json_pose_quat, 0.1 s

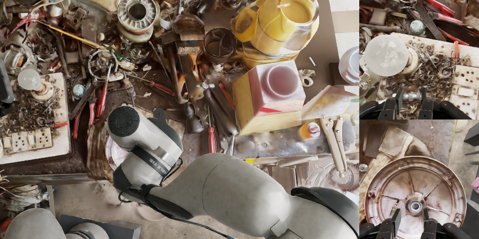R 327 215 86, 0 1 -100, -92 -39 -1, 38. L 382 601 141, 17 -18 -97, -85 -52 -6, 32. Camera 187 60 1212, 21 4 -98, 20 -98 0
{"right": {"position": [0.327, 0.215, 0.086], "rotation": [0.007, -0.834, 0.551, 0.003], "gripper": 0.038}, "left": {"position": [0.382, 0.601, 0.141], "rotation": [0.035, 0.864, -0.488, 0.121], "gripper": 0.032}}

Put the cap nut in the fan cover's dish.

{"right": {"position": [0.326, 0.161, 0.113], "rotation": [-0.002, -0.789, 0.615, 0.001]}, "left": {"position": [0.358, 0.543, 0.141], "rotation": [0.060, 0.841, -0.526, 0.111], "gripper": 0.000}}
